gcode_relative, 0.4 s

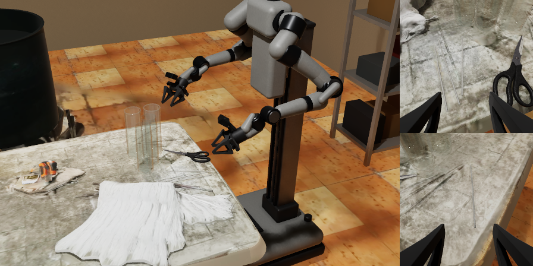R 423 -210 110, 76 39 -52, 45 -89 0, 51. L 400 232 105, 78 -34 -52, -40 -92 0, 51. Base. Camera 1144 1707 1120, -36 -79 -50, -91 42 0

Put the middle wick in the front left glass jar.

T1 G91 G1 X0.0 Y0.0 Z0.0 A0.0 B0.0 C0.0 S50.5
T2 G91 G1 X0.0 Y0.0 Z0.0 A0.0 B0.0 C0.0 S50.3
M100 (base) 18.3 -8.6 0.6
